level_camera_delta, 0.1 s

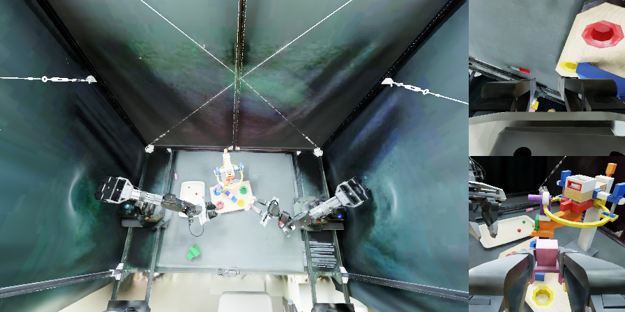R 122 1022 232, -82 22 53, 53 -7 84, 19. L -60 1104 200, 75 66 1, -27 30 92, 25. Camera 1240, 2 90 44, 100 -2 0

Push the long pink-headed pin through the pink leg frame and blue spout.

R487537514495504497481 L478514516500490506501
